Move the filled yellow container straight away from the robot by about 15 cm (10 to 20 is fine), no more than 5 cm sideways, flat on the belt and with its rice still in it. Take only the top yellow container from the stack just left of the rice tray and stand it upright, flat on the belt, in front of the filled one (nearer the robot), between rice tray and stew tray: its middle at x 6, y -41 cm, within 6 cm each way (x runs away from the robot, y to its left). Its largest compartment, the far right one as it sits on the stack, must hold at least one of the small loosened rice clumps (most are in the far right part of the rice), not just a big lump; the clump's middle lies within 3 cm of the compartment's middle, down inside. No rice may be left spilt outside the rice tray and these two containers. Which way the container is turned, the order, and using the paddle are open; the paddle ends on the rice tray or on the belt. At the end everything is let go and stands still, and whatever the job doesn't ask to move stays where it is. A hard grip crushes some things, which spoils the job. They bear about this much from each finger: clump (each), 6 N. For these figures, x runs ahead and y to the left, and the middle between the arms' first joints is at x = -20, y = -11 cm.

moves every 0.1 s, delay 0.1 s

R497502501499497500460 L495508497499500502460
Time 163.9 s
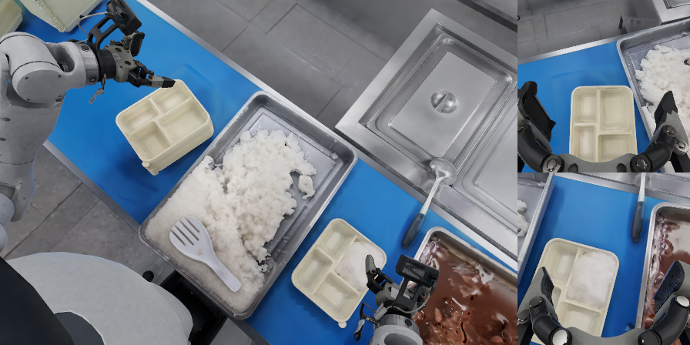C574 R581683249533559573591499459121e501675160 L447646360566558548559499420121e361657284

R494504501497494499460 L489516495497500504460
R491507502495490499460 L482526492495501506460e474488491
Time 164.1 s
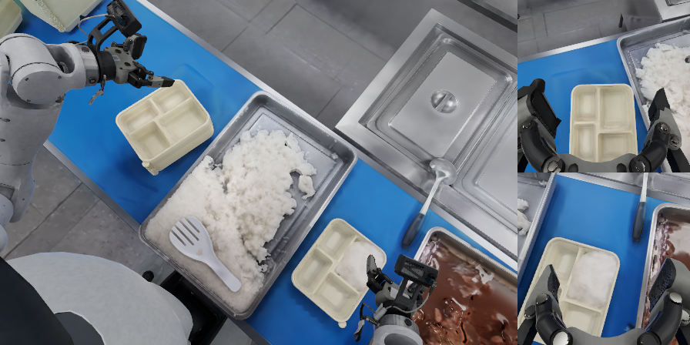C574 R581683250532560574592498462099e501674160 L446648359565559548559500420098e359656284

R488509503494487499460 L478532489495501507460e468483489
R486511503492485498472 L470542487493500511467
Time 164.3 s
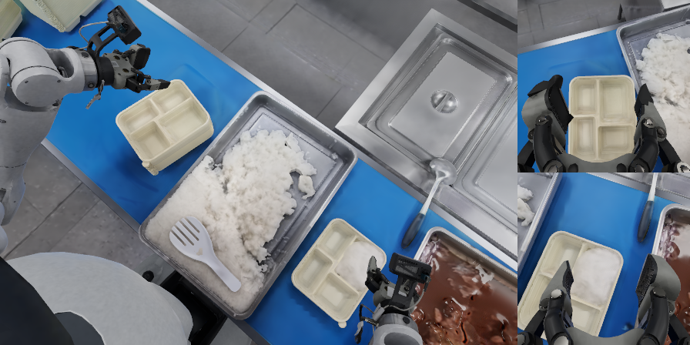C574 R578685250526562574595496470071e503674159 L442653358563563545559499419069e355654281

R484513503491482498487 L468547484492501512482
R481514504489479497500e533483481 L466548484492501512495e474484483
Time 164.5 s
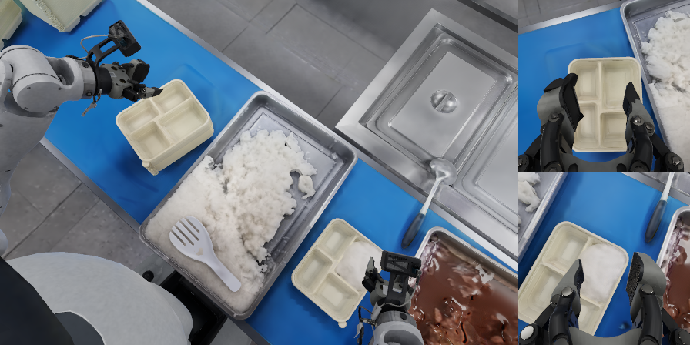C574 R575687251518566573598494482051e507672157 L436662355558570541558500419047e349652278

R480516503488477497500e539477479 L465549484491500512500e473480485
R479517502487475496500 L468544485492501511500
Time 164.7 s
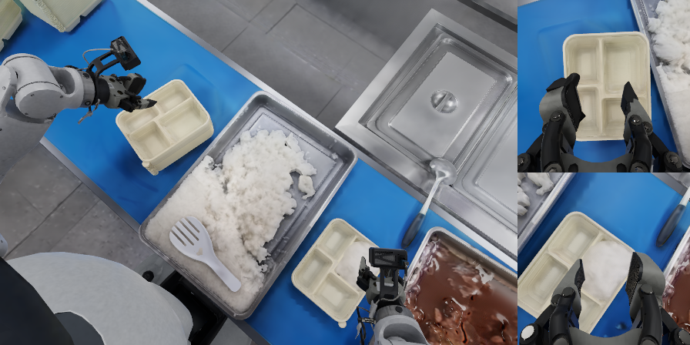C574 R570690252508571570600492498051e513669154 L429672352552577537558500418044e345649275

R480518502487475496500 L474538487494501509500
R478516504487475496500e540474499 L480529491495500507500
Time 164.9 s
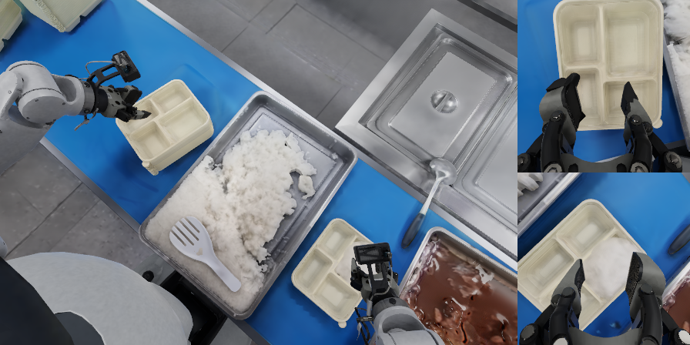C574 R565694253497577564598490517051e521665152 L423680349546582532557500418044e342647272

R479516504487476497500e541471502 L485523491496500505500e487484499
R481516502487476496500 L492512495498500503500e487483503
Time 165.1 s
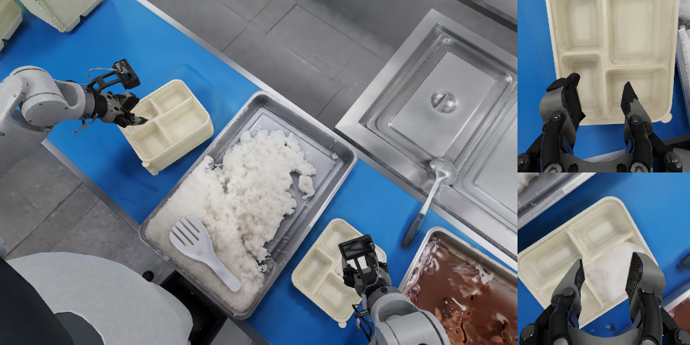C574 R559697254487582555593490535051e528660153 L420686347543585530557500418044e340645271

R482515503488477496500 L495505497
R483512505491479497500e525483518
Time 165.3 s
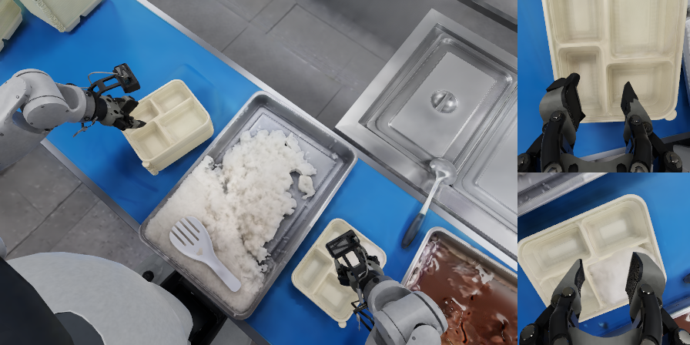C574 R555701254481587545585492552051e534656155 L418688346541586529557500418044e338642272

R485511505492482498500e529473514
R490510501492485497500 Le495491504
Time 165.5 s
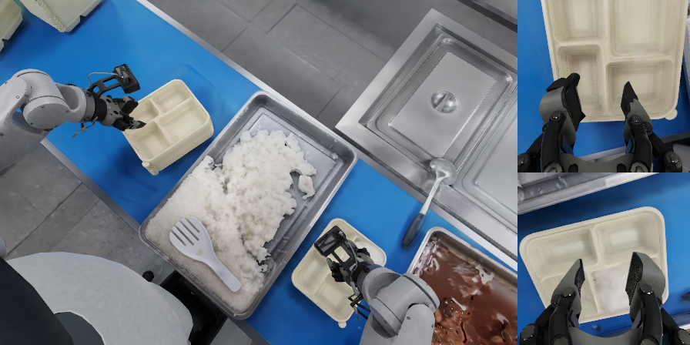C574 R551703256476590536576495564051e539653159 L418688346541587529557500418044e337642272

R492508500493486497500 Le495490505
R494506501494489498500e524467513
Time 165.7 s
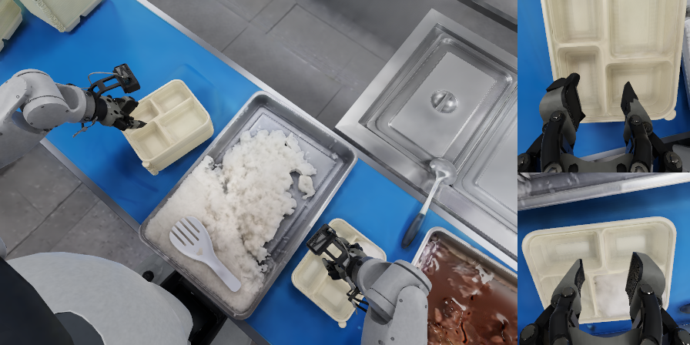C574 R547705256473592529569497572051e544647161 L418688346541586529557500418044e337640272

R499504499495492497500
R502501500497496498500
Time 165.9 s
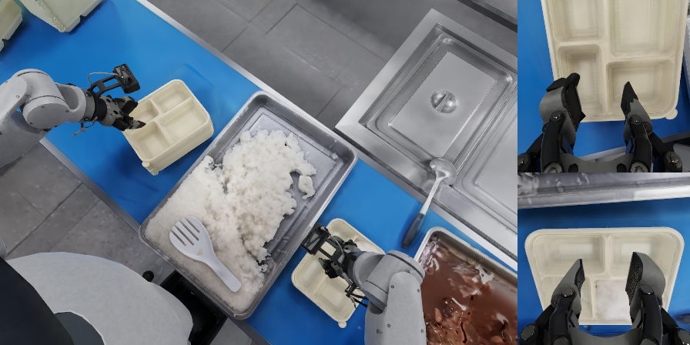C574 R546707256472593523563500577051e549641164 L418688346541587529557500418044e336640273

hold
hold
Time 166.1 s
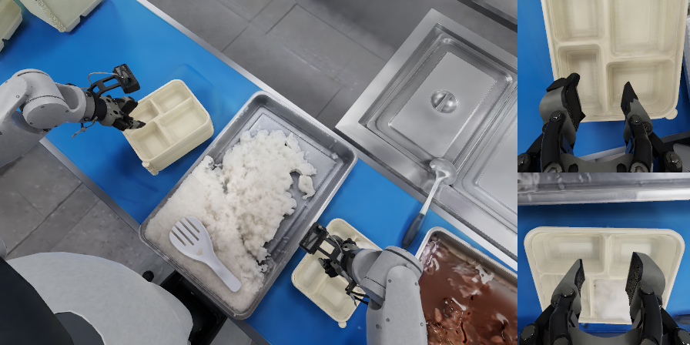C574 R546707256473594521562500579051e550639165 L418688346541587529557500418044e336640273

hold
hold
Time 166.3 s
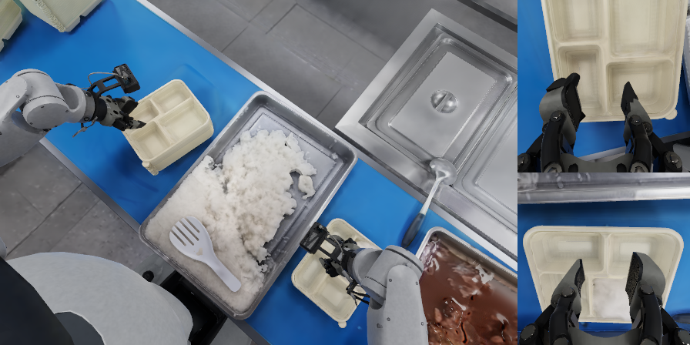C574 R546707256473594521562500579051e550639166 L418688346541586529557500418044e336640273

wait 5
R500508500 L500509500
R501517499 L500517500
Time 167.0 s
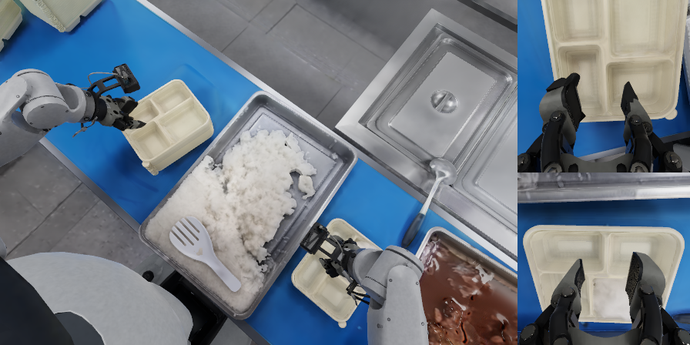C574 R546707256473594521562500579051e550639166 L418688346541586529557500418044e336639273

R501525498 L499525498
R500528498 L499529498
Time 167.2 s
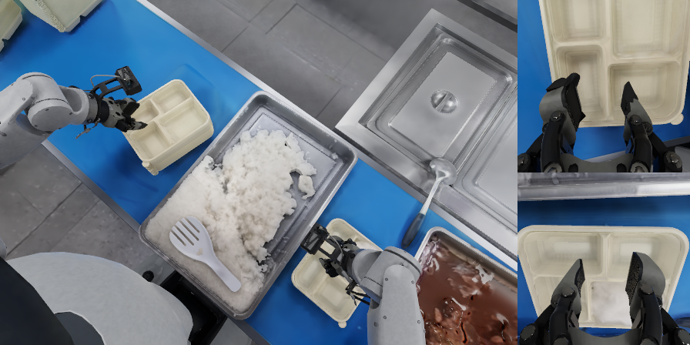C574 R547711256473594521562500579051e550639166 L418692347541586529557501418044e336640272

R499524498 L500526497
R498520498 L500520497
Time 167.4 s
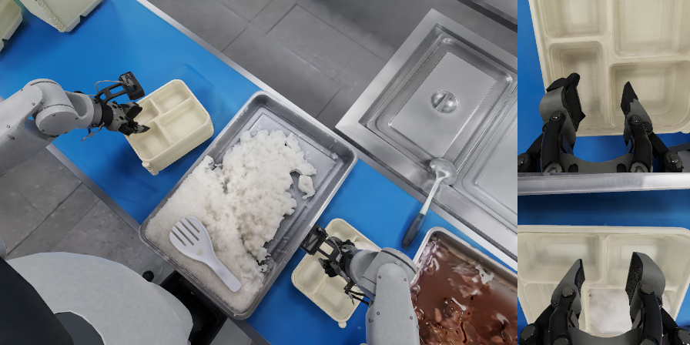C574 R547716256473594521562500579051e550640167 L418697347541586529557501418044e337641272

R498517499e502498504 L501516499
R498516500e503496504 L501516499
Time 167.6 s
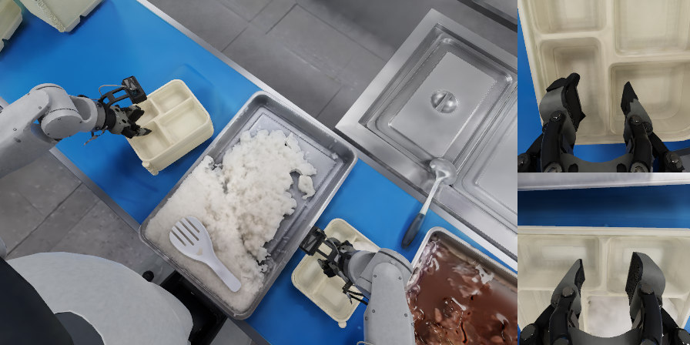C574 R547720256473594521562500579051e550640167 L418701346541586529557500418044e337641271

R501508500500500499460 L501509499499500500460
R501502501500500499460 L501503498499500500460
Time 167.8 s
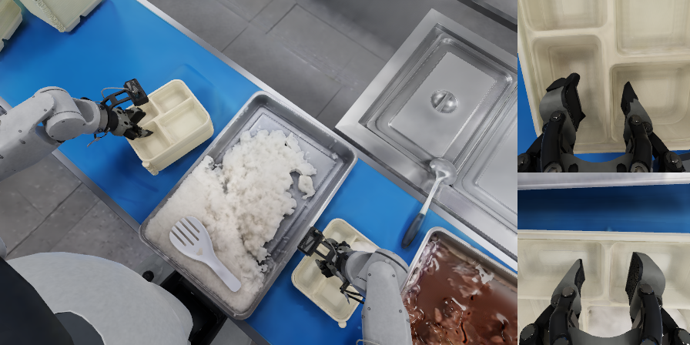C574 R547723255472594521561501579051e550640168 L418703346541586529557500418044e337642271

R500500501501500500462 L501500499500501500469
R500500501501500500481 L501501499500501500482
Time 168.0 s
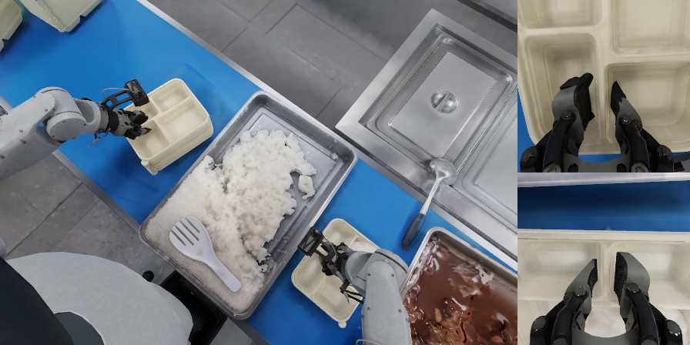C574 R547723255473594521562500579018e550640168 L418704346541587528557500418018e338642271

R500500500500500500484 L500501500500500500482
R500500500500500500484 L500501500500500500482
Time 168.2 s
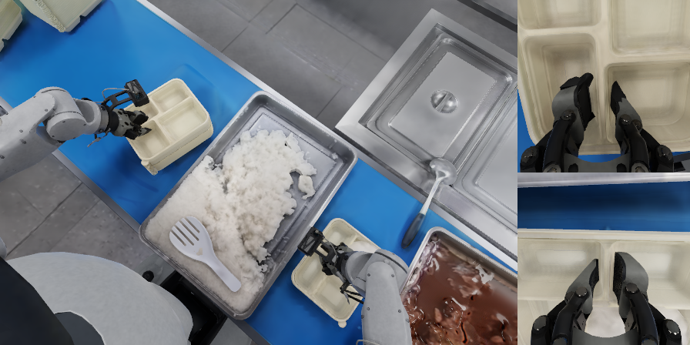C574 R547723255473594521562500579016e550640168 L418704346541587528557500418018e338642271

R500500501500500500484
hold
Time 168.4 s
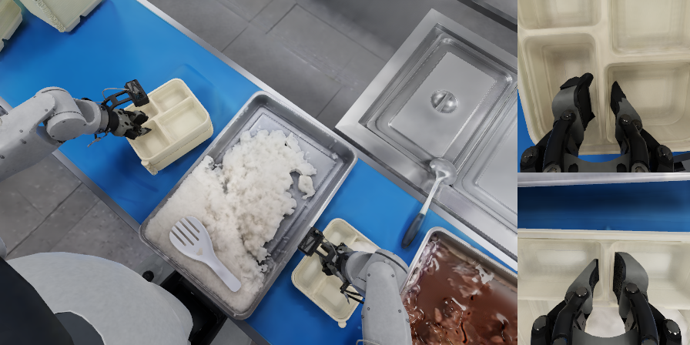C574 R547723255473594521562500579016e550640168 L418704346541587528557500418018e338642271

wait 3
R504498506 L500494499
R508497512 L500487499
R515496521500502499490 L501481501
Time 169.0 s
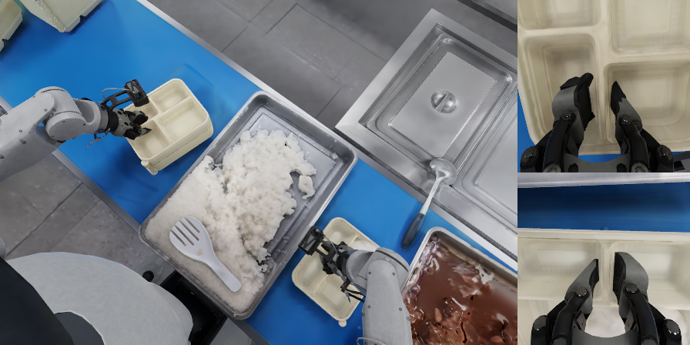C574 R548723257472594521561500579016e550640170 L418703346541587528557500418018e337642271

R518495527e507489529 L500479502
R520495530501502500490e508483535 L500474501
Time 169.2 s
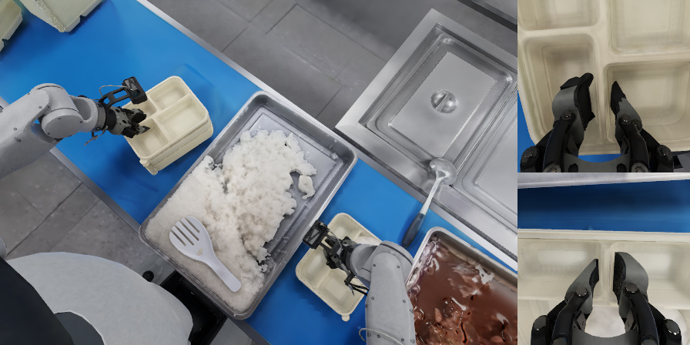C574 R551723261473594521563501578016e551639174 L418699346541587528557499418018e337641271

R524495531500503499490 L501470500
R524496530500503499490 L508473493
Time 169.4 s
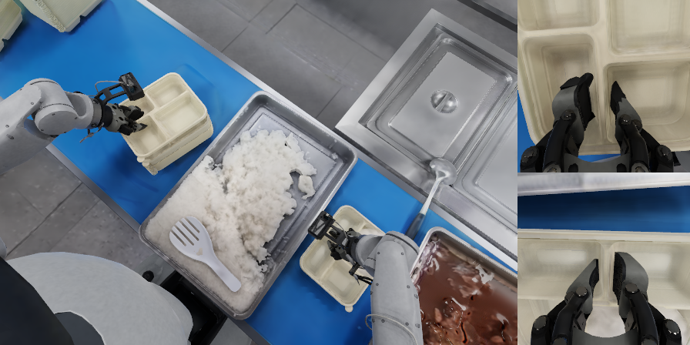C574 R555722266473594522564501577016e552636181 L418695346541587528557499418018e337641272

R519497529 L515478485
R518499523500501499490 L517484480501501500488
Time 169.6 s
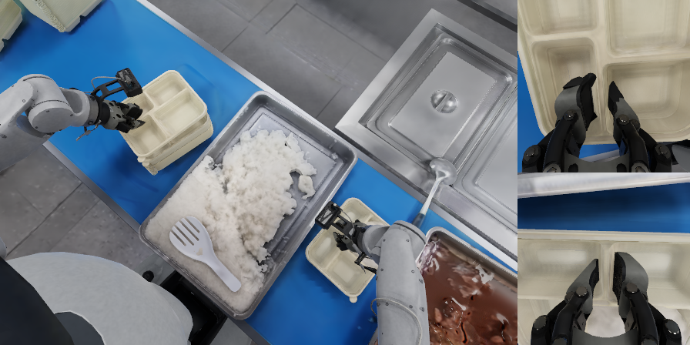C574 R559722272473593523565501576016e553633188 L419690344541587528558500418006e336640272

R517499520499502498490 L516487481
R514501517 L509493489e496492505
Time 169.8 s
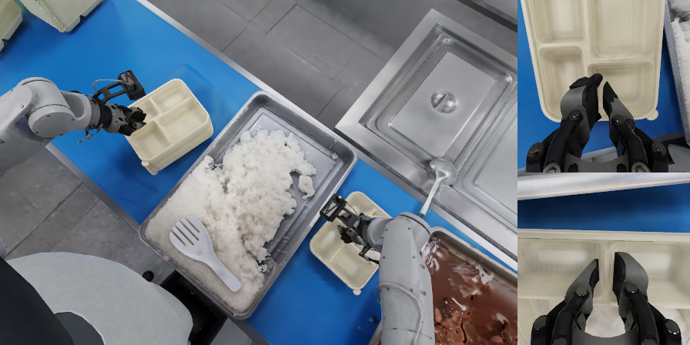C574 R562722277473594523566500575016e552630195 L423687340541587529558500418000e336640272

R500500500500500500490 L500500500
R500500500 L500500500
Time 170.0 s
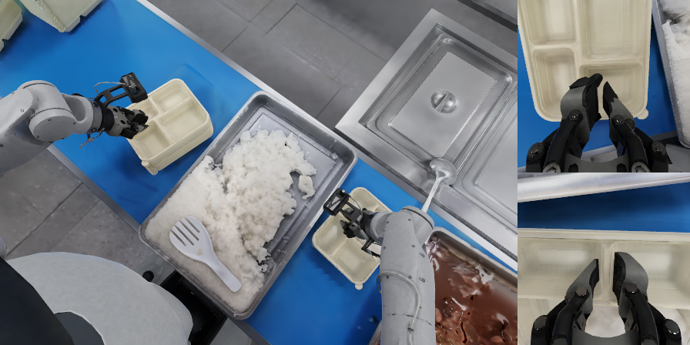C574 R563722279474594523567500574016e551628200 L424686339541586529557500418000e336639273

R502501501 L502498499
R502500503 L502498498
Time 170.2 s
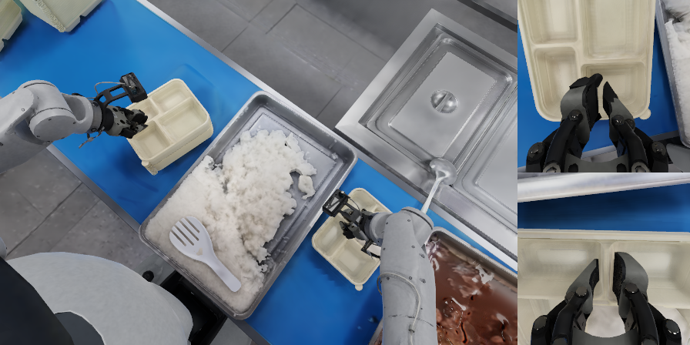C574 R564722279474594523567501575016e552627200 L424686339541587529557500418000e335638273

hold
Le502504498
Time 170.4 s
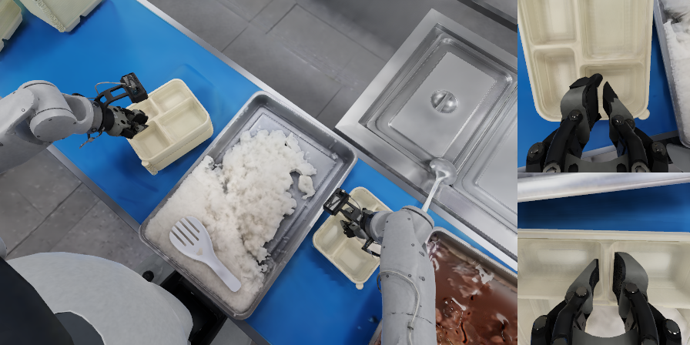C574 R564722280474594523567500575015e551627200 L424686339541587529557500418000e336638273

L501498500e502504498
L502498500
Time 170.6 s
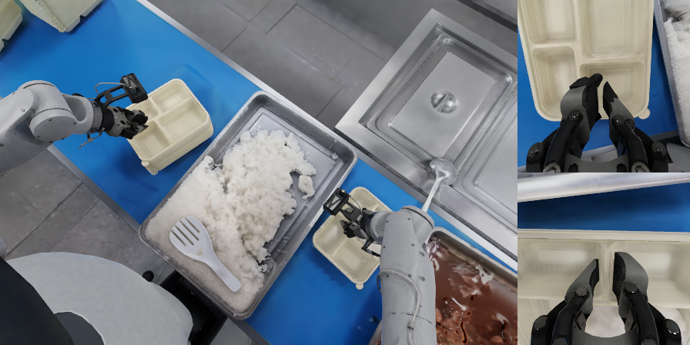C574 R564722280474594523567500575015e551627200 L424686338541587529557500418000e336639273

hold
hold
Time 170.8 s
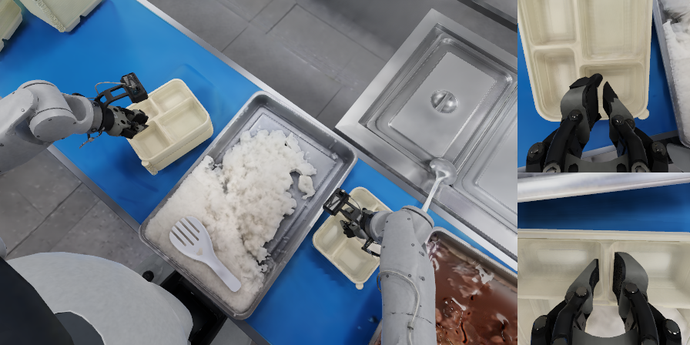C574 R564722280474594523567500575015e551627200 L424686338541587529557500418000e336639273

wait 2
L496504505500500499540
L492508510500500499540
L488511514500499500534
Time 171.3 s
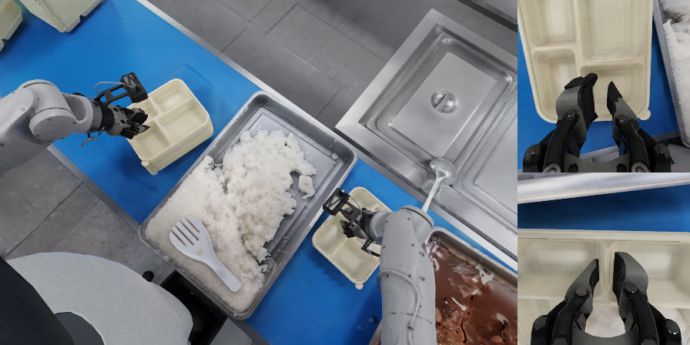C574 R564722280474594523567501575015e551627200 L424687340542586529556500417020e336639272

L487512515500499500514
L487512515
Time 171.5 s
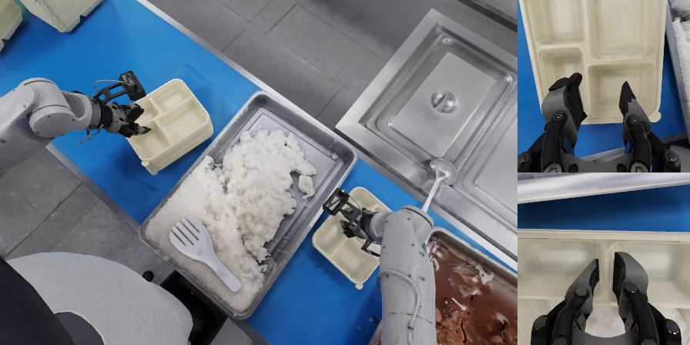C574 R564722280474594523567501575015e551627200 L422689342542586529556500417041e336639272

L488511514
L493515508
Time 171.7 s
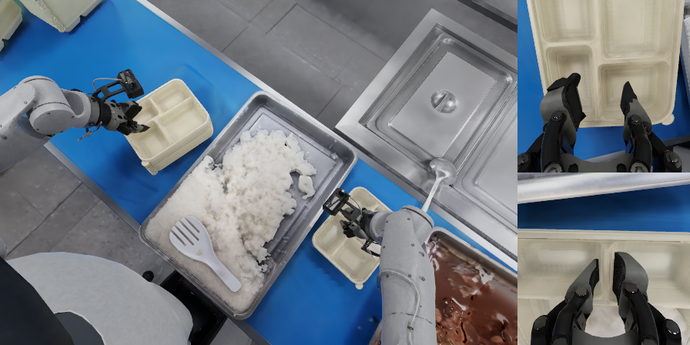C574 R564722280474594523567501575015e551627200 L419691345542586529557500418043e336639272

L498519503
L500521499
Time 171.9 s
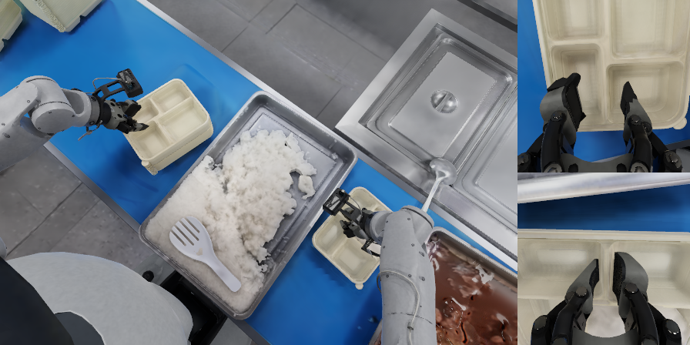C574 R564722280474594523567501575015e551627200 L418694347542586529557500418043e336640272

L500520499
L500518500
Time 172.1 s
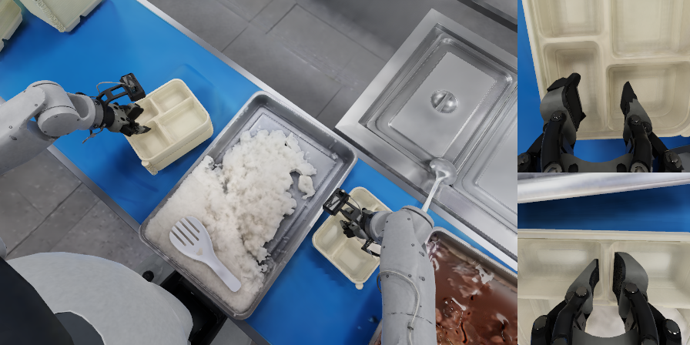C574 R564722280474594523567501575015e551627200 L418698347542586529557500418043e336640272

L500516500
L500509500499501500460
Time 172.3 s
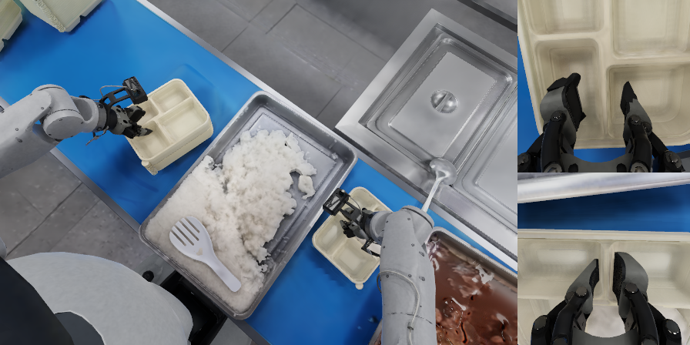C574 R564722280474594523567501575015e551627200 L418702347542586529557500418043e337641272

L500503499499501500460
L500500500500500500470
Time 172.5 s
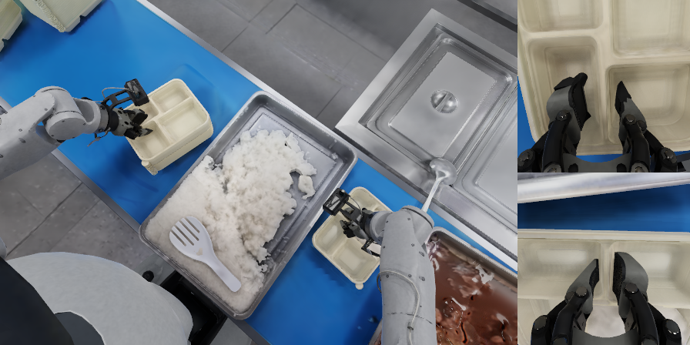C574 R564722280474594523567501575015e551627200 L418703346542586528557500418024e337641272

L499500500500500500483
L499500501500500500483
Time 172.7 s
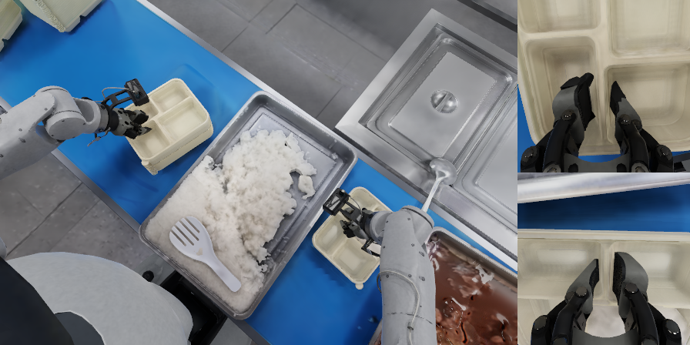C574 R564722280474594523567501575015e551627200 L418703346542586528556500417017e337641272

L499500501500500500483
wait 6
R501501500 L500494500
R502501501 L500487500
R503501502 L501482500
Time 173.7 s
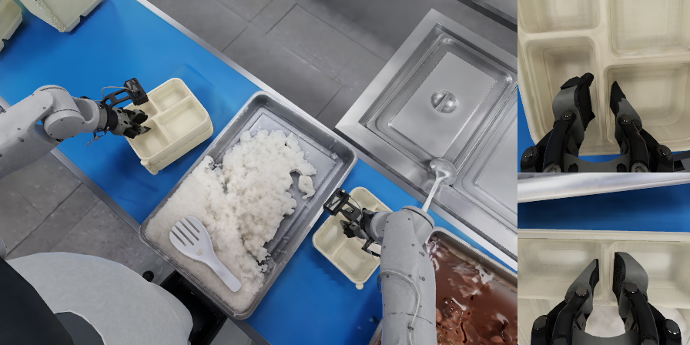C574 R564722280474594523567500575015e551627201 L418702347542586528557499418017e337641272

R502502503 L501481500
R503501505500501500490 L501477499
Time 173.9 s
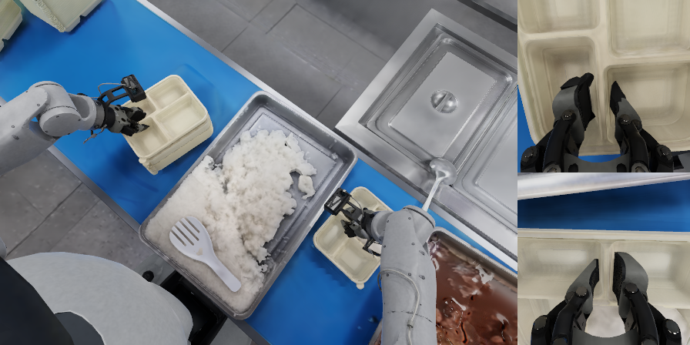C574 R565722280474594523567501575015e551627201 L418698347542586528557499418017e336640272

R504501506 L501472499
R502501504 L509474491
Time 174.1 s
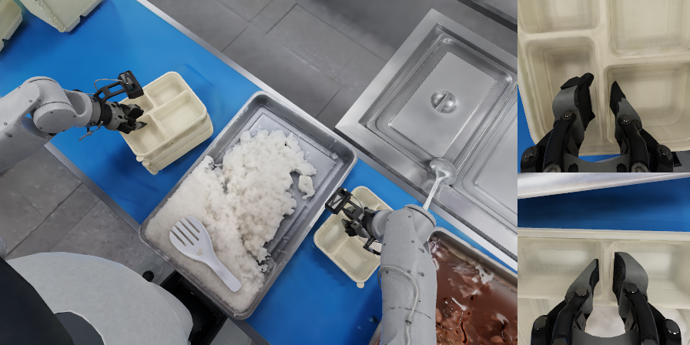C574 R565723281474594523567501574015e550627203 L418694346542587528557499418017e336639272

R501500502 L515479484
L518486479
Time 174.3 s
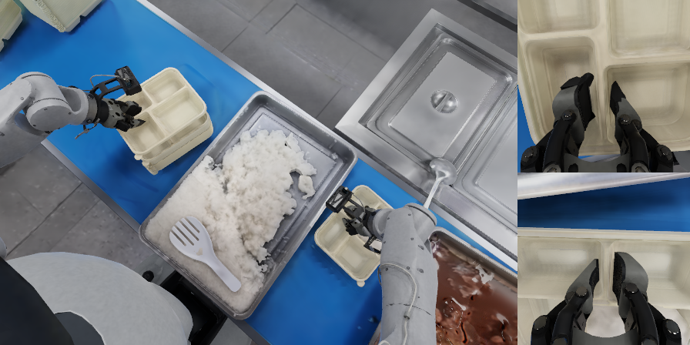C574 R566723281474594523567501574015e550626204 L419689345541586528557500418017e336639273

Re501492504 L516489481
Re501492504 L510495488
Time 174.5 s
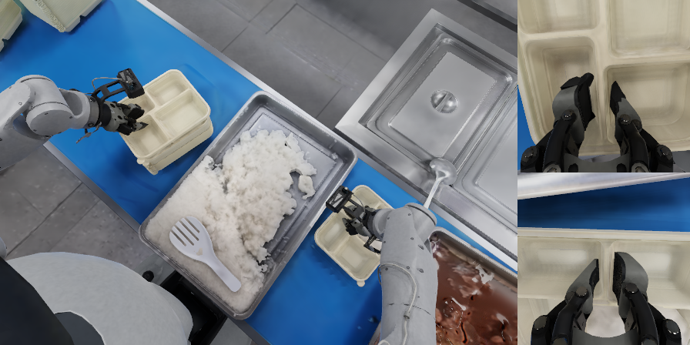C574 R566723281473594523568501574015e550626205 L423686341542586528557500418017e336639273

L504498496e499496503
Le498496503
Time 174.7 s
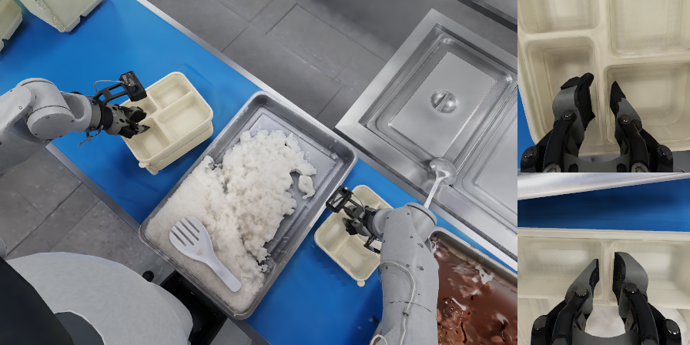C574 R566723281474594523567501574015e550625205 L424685339542586528557499418017e336639273

hold
hold
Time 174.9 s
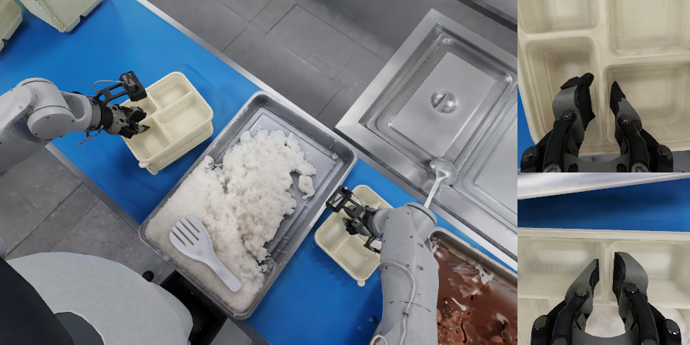C574 R566723281474594523567501574015e550625206 L424685339542586528557500418017e335638273

hold
hold
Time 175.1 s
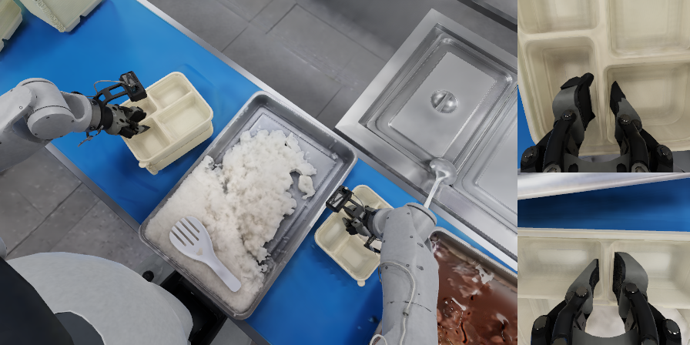C574 R566723281474594523567501574015e550625206 L424685339542586528556500417017e335638273

hold
hold
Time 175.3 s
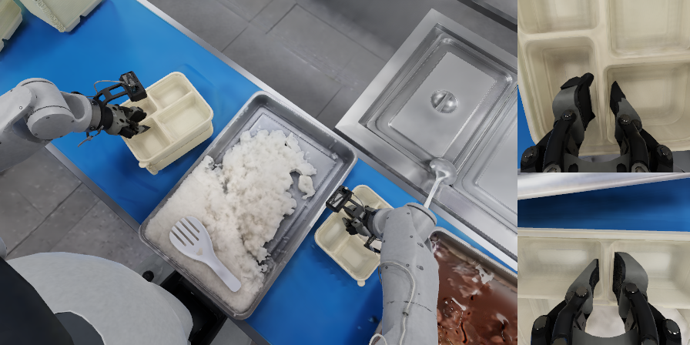C574 R566723281474594523567501574015e550625206 L424685339542586528556500417017e335638273

L507500491500503501490
L513501483500506501490
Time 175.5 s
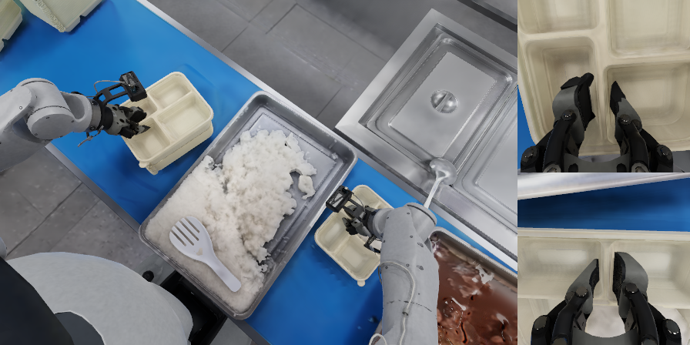C574 R566723281474594523567501574015e550624206 L425685338542586528556500417017e335638273

L521502474500509500490
L525502468500511500490
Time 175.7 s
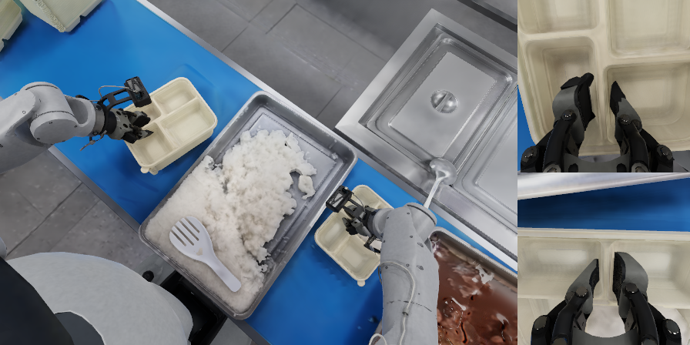C574 R566723281474594523567501574015e550624206 L428685334543587526552500415017e335637274

L532502459500515500490
Re500492504 L537502453501517500490
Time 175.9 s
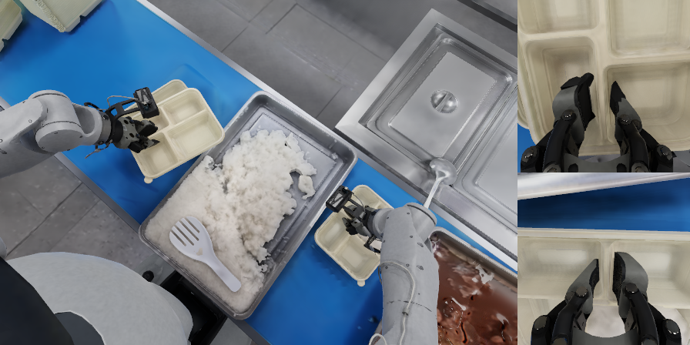C574 R566723281474594523567501574015e550624206 L434686327545587522544499410017e336637276

Re500491505 L540502449501518500490e510496527
R501501498 L542502447500519500490e517502530
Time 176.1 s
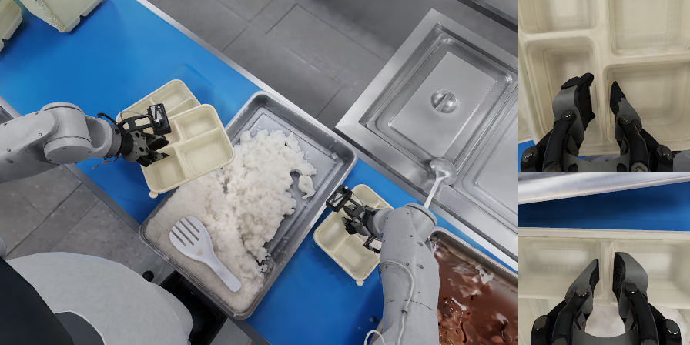C574 R565723282473593524568501573015e550624206 L439686320547586518536500407017e337637278

L543504448500520500490
L545504449500519500490
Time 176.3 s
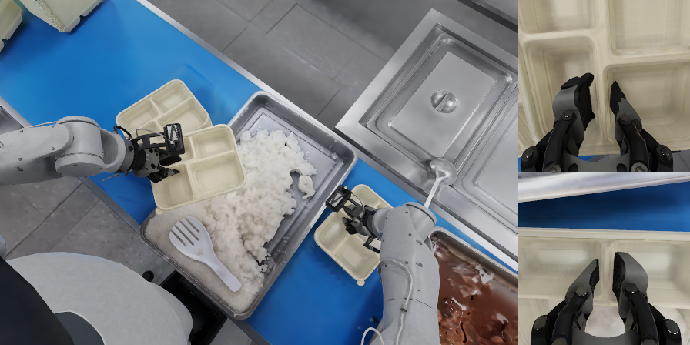C574 R565723282474594523567500574015e550623207 L450687306549587510520500402017e341638285

L549505450500519499490
Re500492505 L551505450500519499490
